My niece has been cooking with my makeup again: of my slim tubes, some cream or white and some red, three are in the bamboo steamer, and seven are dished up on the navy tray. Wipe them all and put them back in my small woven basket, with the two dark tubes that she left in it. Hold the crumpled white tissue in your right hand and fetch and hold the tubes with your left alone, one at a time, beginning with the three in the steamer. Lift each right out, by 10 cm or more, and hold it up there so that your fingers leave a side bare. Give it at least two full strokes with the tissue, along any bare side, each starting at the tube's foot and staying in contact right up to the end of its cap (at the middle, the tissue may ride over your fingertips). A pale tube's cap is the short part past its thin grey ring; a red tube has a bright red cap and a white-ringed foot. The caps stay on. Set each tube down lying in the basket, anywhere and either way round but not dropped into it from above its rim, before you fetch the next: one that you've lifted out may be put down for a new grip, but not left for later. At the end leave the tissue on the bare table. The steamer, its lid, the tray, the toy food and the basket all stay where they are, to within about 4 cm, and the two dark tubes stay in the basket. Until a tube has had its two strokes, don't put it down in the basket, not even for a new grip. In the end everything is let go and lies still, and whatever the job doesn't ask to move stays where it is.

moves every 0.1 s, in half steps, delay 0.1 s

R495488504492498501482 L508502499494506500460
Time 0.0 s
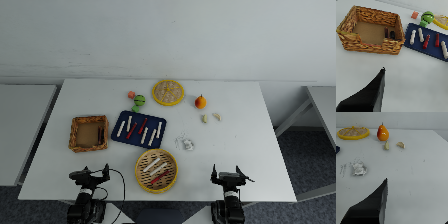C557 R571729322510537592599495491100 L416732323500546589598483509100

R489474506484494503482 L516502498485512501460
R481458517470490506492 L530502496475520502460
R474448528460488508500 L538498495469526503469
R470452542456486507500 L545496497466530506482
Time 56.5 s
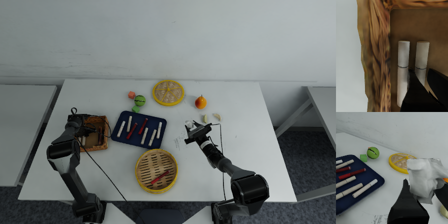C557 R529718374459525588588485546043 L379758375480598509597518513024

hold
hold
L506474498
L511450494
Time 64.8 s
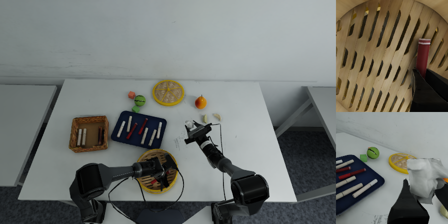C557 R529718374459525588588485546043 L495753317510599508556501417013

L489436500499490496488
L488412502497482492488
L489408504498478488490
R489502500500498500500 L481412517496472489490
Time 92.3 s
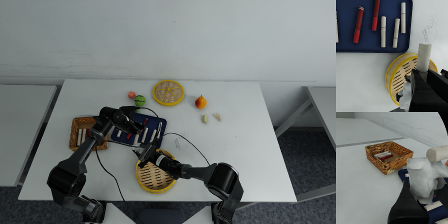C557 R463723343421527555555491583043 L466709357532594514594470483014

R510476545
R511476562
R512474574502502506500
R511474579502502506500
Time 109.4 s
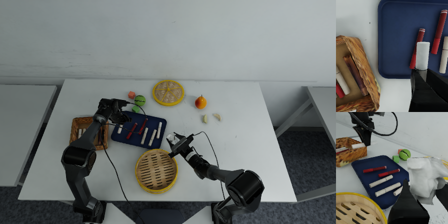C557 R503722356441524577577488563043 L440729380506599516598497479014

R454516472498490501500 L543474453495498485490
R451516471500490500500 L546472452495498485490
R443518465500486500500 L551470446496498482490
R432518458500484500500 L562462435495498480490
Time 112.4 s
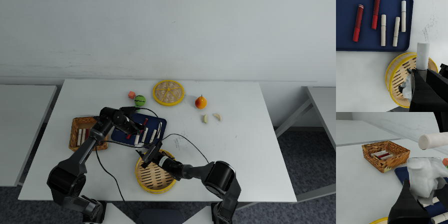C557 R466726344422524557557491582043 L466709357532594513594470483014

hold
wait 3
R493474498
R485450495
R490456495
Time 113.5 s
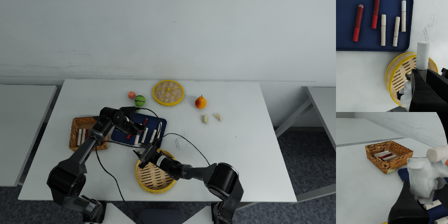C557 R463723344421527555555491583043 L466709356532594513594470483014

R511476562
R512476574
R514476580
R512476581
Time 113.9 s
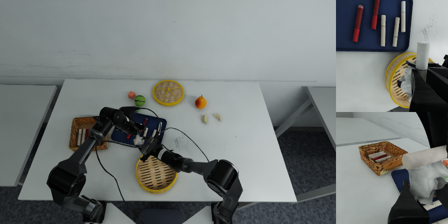C557 R465722354422527556556491583043 L466709357532594514594470483014

R514476580
R514476580
R515476584 L499504498
R520502563500502506500 L499504496
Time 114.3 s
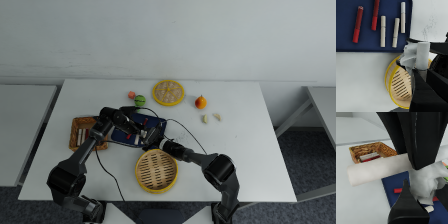C557 R466722366421527555555491583043 L466709357533593514594470483014

R524530543 L499504496
R520540510 L499504496
R514542485
R505526454
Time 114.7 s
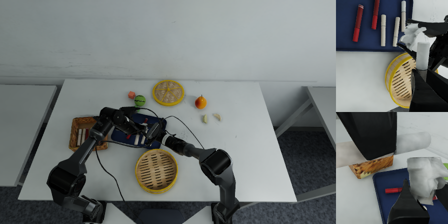C557 R469727370421526555555493583043 L466710356532594513594470483014

R498510435
R495500438
R494488434505502502500
R494484430506502504500
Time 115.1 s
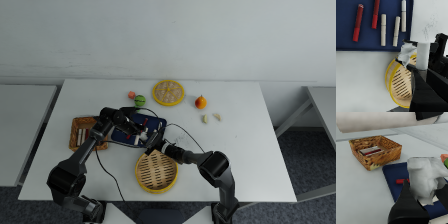C557 R468731359421528554555493583043 L466710356532594513594470483014

R497486437506504504500
R492476437504504505500
R492464435503504503500
R494466453
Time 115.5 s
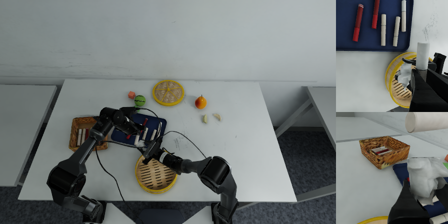C557 R465729347420526555555492583043 L466710356532594513594470483014

R495454474
R494442489
R499454496
R501470502
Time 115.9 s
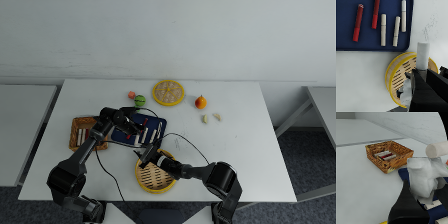C557 R463723343421527555555492583043 L466709356532594513594470483014

R505480513
R505478526
R507476544
R511476562504502505500
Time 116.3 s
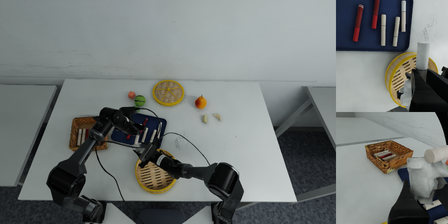C557 R464723345421528555555491583043 L466709356532594513594470483014

R512476576504502505500
R514474580505502507500
R514474580504500505500
R514476580502500506500
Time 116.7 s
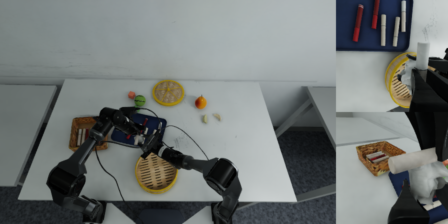C557 R466722357421528555555491583043 L466709356532594514594470483014

R512476581502500506500
R515474584502502506500
R523500564502504506500
R532526542502502506500
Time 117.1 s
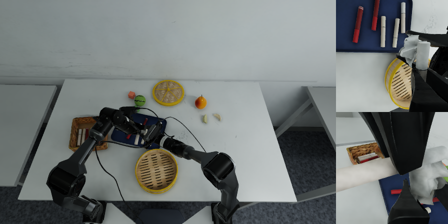C557 R467722369421528555555492583043 L466709357533593514594470483014

R554524519504510505500 L486506503
R573516502503516503500 L474510509499498503490
R587508494504520499500 L451516517499494504490
R593490499506522500500 L433520522499492504490
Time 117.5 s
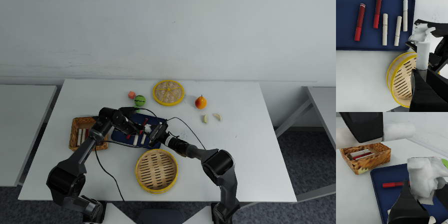C557 R477728370424528559559492580043 L463711357531594513594471484014

R595478504507524502500 L424524525500492506490
R596476506507524502500 L422524526500492506490
R596474508507524502500 L423522528502492506490
R596472508506526500500 L421522528502492506490
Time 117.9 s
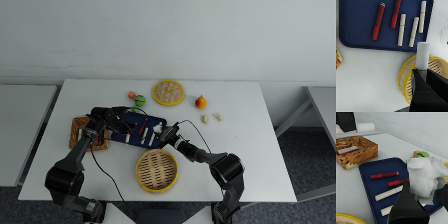C557 R491726370432527568568490572043 L450715360528595512596474490014

R597472510506526500500 L422524530502492506490
R597472510506526500500 L422528530501492508490
R597476510506524500500 L420528533501492508490
R597476510504524499500 L418528531501492508490
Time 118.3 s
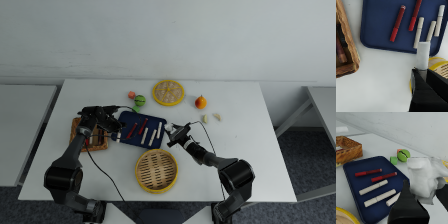C557 R506723372442526577577488562043 L438719363525596512597476495014

R596476508504524499500 L416528532503492509490
R596478506504524499500 L416528532503492509490
R595482504503524497500 L416528532503492509490
R595484504503524497500 L413528531501492510490
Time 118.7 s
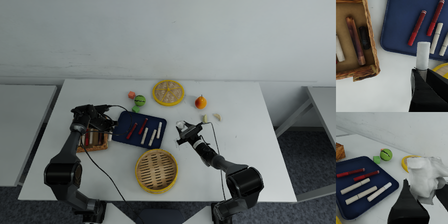C557 R521719374453525585585487551043 L426723367521597512598479500014

R565488502503516497500 L414526533501492510490
R534494499501508497500 L413522535503492509490
R513496495 L413520535504492511490
R509498495 L413520535504492511490
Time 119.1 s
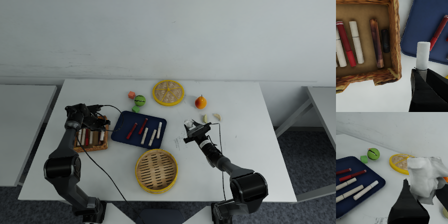C557 R528718375458525588588486546043 L413728370517598511598482506014

R509498495 L413524535504492511490
R509498495 L412526533504492511490
R507498495 L420536531504492511490
R504498499 L426546531504492511490
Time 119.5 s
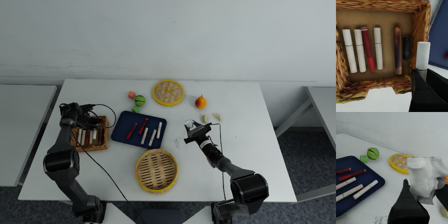C557 R529718374459525588588486545043 L401734374513599511598486511014

L442558527504492511490
L454566525503494509490
L470570517505496507490
L480566509504498505490
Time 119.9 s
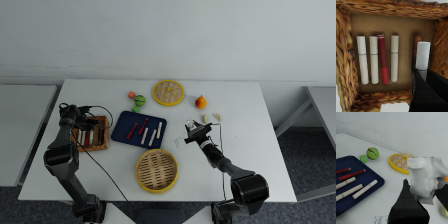C557 R529717374459525588588486545043 L395744376509599511598489515014

L486556507
L488534508
L491526510
L494524508
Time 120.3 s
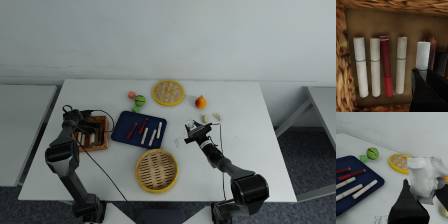C557 R529717374459525588588486545043 L394751376508599511598490515014

L496526506
L496524506
L496522506
L496520508
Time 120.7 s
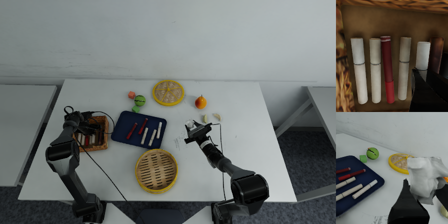C557 R529717374459525588588486545043 L394755376508599511598490515014

L496520508
L496518508
L498512507
L498508507
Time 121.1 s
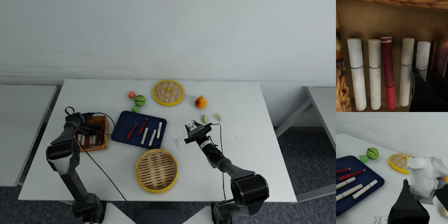C557 R529718374459525588588486545043 L394758376508599512598490515014

L498504507
L498502507
L498502505
L498502505
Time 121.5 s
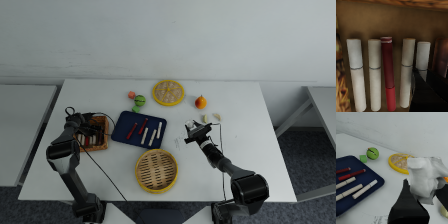C557 R529718374459525588588486545043 L394758377508599512598491515014

L498502505
hold
hold
hold
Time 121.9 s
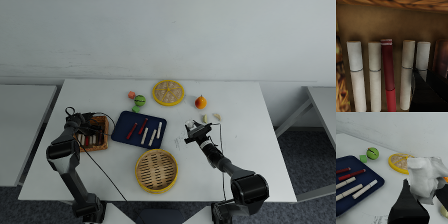C557 R529718374459525588588486545043 L394758377507599513598491515014

hold
L500500500500500500514
L500500500500500500510
L500500500500500500506
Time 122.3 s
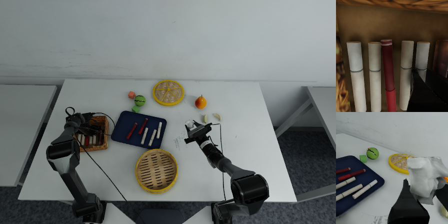C557 R529718374459525588588486545043 L394758377508599513598491515024

hold
hold
hold
L499474496
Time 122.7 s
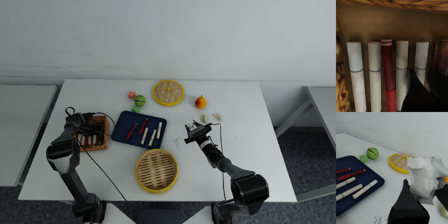C557 R529718374459525588588486545043 L394758377507599513598491515024

L495450491
L495408485500504500500
L496374482501510502500
L519382489502516506500
L547406494500522506500
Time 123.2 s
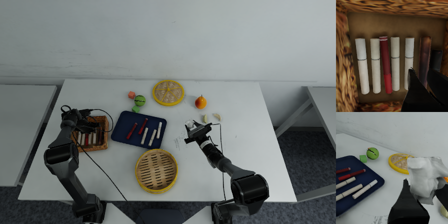C557 R529718374459525588588486545043 L395743376509599514599490511024

L568450499498524507500
L579476506498524507500
L580490510500520506500
L577492513500518506500
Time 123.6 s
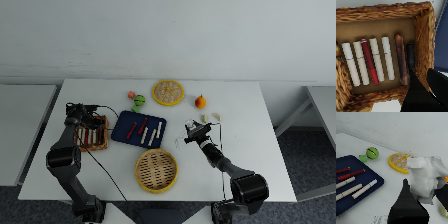C557 R529718374459525588588486545043 L407738377508599511600492496024

L576494516503518508500
L577496519503518508500
L577500519502518506500
L578502521502518506500
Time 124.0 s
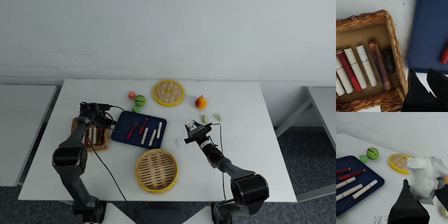C557 R529718374459525588588486545043 L421738379507599511599494485024

L575502520503518508500
L577502519503518508500
L574512518503518508500
L572520519502518506500
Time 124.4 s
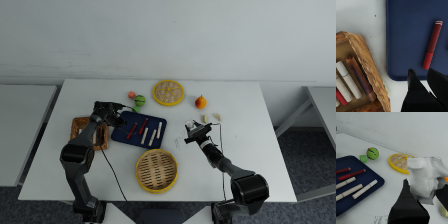C557 R529718374459525588588486545043 L435740382506599511596497474024

L559534515502518506500
L543536514504516505500
L533534514504512505500
L519522510504508505500
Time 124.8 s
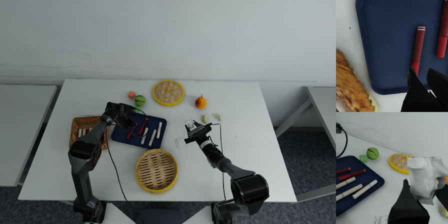C557 R529718374459525588588486545043 L444746383506599510594498466024

L511520507501506504500
L508520506501504504500
L506520504
L507520502
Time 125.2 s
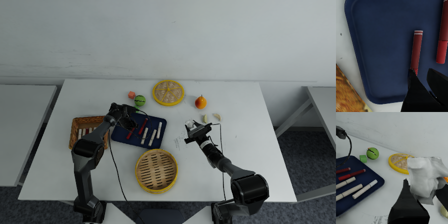C557 R529718374459525588588486545043 L446749384506599511593498464024

L505518502501504504500
L504518501
L504518501
L504516501
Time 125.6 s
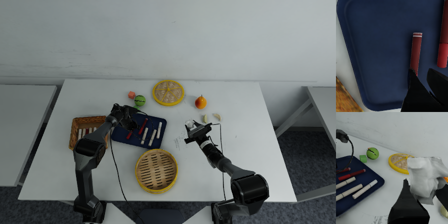C557 R529718374459525588588486545043 L448752384506599511593499462024

L502512499
L500506500
hold
hold
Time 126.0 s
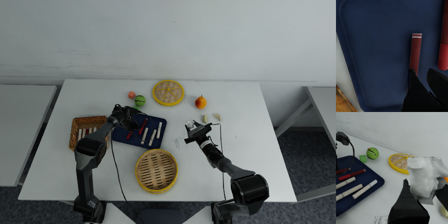C557 R529718374459525588588486545043 L448754384506599511592499462024

hold
L497506503501502504507
L496510506501504502507
L496510506
L494510508
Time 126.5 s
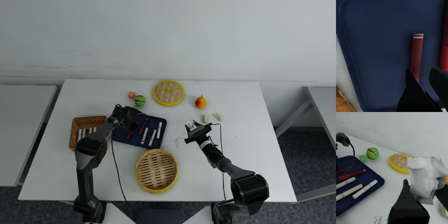C557 R529718374459525588588485545043 L448755385505599511592500461030

L495510510
L495506510
L497506510
L496506512
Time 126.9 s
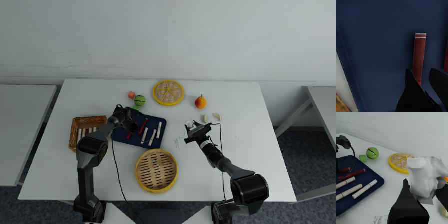C557 R529718374459525588588485545043 L448757385504599510592500460030

L496504512
L497508510
L497510510
L496506508
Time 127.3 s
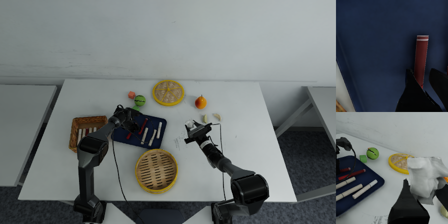C557 R529718374459525588588485545043 L448759386504599510592500460030

L496502506
L495500504
L495500504
L495498504
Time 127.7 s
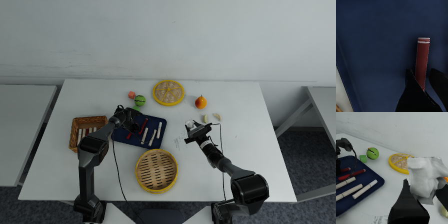C557 R529718374459525588588485545043 L448760386504599511592500460030

L496498501
L497498503
hold
hold
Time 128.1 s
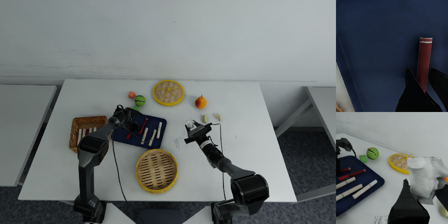C557 R529718374459525588588485545043 L447760386504599511592500460030

hold
hold
R485504499500496500500 L502498499501500502470
R469506496500492500500 L503496501501500502470
R445510494502486499500 L499480498501500502486
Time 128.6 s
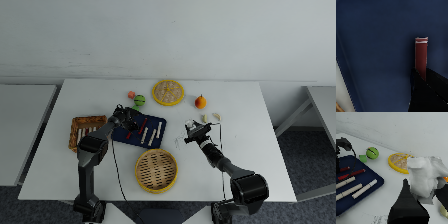C557 R528718374458525587588485546043 L447760386504599511592500460013

R425516493502482499500 L498462494500500500488
R427512496503482501500 L496436489499498496488
R436508499503486501500 L497414486499496492488
R441506500501486502500 L497402486500492489490
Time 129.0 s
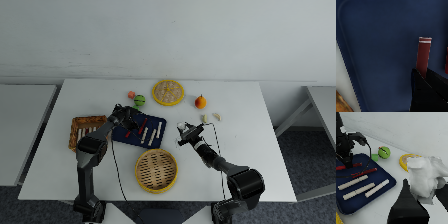C557 R517720372450525583582484555043 L447753386505599511592499461013

R458504500501492502500 L498426488501494491490
R458506500501492504500 L505430479499492490490
R453508500501490502500 L513426470498492488490
R444508499503488501500 L517414464498490484490
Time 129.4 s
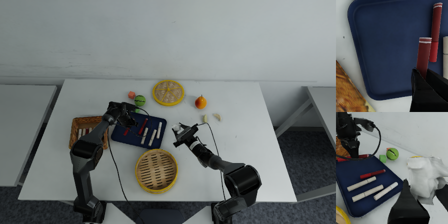C557 R510722371445526580579484560043 L447741383510599511593495464013

R458504500503490501500 L513432472500492487490
R453504500503490503500 L521440465500490487490
R444506499501488504500 L531442455498490488490
R442508497501486502500 L533446450497490486490
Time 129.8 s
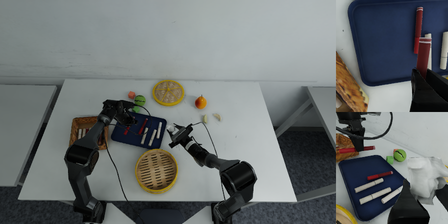C557 R503723370440525576575484564043 L450731379516598513594489469013

R437508497501486502500 L542450440495490487490
R432512494501484502500 L547452435495490485490
R441510496501486502500 L541462443495492487490
R439510496501484502500 L541460441495492487490
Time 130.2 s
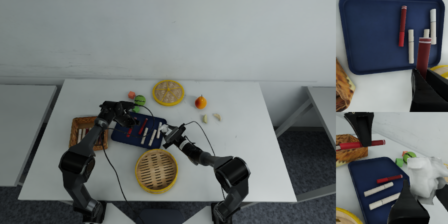C557 R494725370435525571570484570043 L456722372522597513595482474013

R434508498503482501500 L543456436495490487490
R437508497501484502500 L539460442496492489490
R438508499501486502500 L537456442495492487490
R443508501499486503500 L533458444495492487490
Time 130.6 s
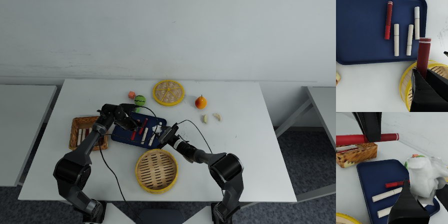C557 R485726370429524566564483575043 L461716364528595514595476478013

R446508502499488503500 L531460444494492489490
R456508503498490501500 L526468453495494491490
R460504501497490499500 L516482467496496495490
R464500500497490499500 L510492480
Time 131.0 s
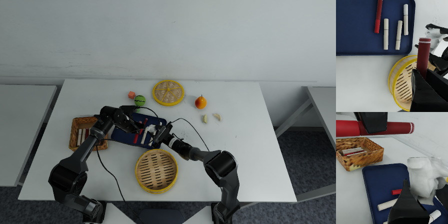C557 R478726371425524562560483578043 L465710359532594515594471482013

R466498499498490501500 L505498485
R470500500498492501500 L504500486
R472502499498494501500 L504500486
R474502499497494499500 L504500486
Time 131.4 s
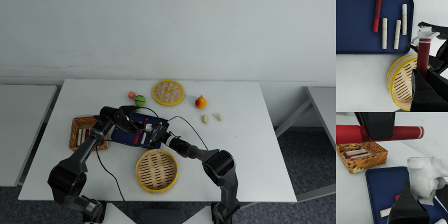C557 R474725371423523559557483580043 L465710358532594515594471482013

R474500499497494499500 L504498488
R476500498497494499500 L502498493
R480502499 L501500496
R487506498
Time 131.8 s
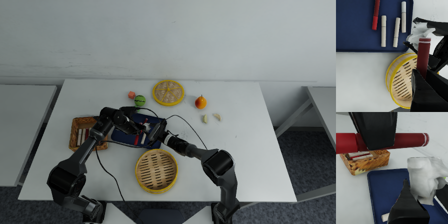C557 R471724371422524558555482582043 L466709357532594514594471482013

R489508498
R491508499
R491506499
R491506499
